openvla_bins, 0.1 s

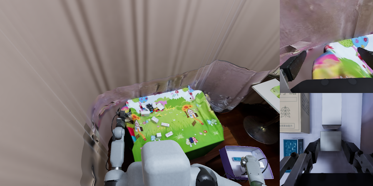R 930 678 1189, 37 59 72, -4 78 -62, 48. L -149 149 1335, 8 -59 80, 100 4 -7, 100. Camera 1290, -3 -62 -78

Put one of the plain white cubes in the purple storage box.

128 129 128 127 128 128 135 128 128 128 128 128 128 255
